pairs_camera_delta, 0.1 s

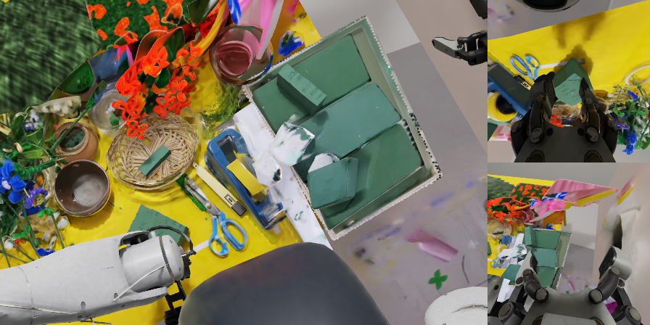R 355 -234 961, -48 -56 67, 81 -58 9, 121. L -151 206 1157, 0 19 98, -94 33 -6, 42. Camera 1281, 0 -19 -98

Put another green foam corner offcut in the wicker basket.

R: position x=+0 y=+0 z=+0 rotation rx=-0.1 ry=+0.0 rz=+0.0 | L: position x=+2 y=+0 z=+9 rotation rx=-0.4 ry=+0.0 rz=-0.5 grip=+34
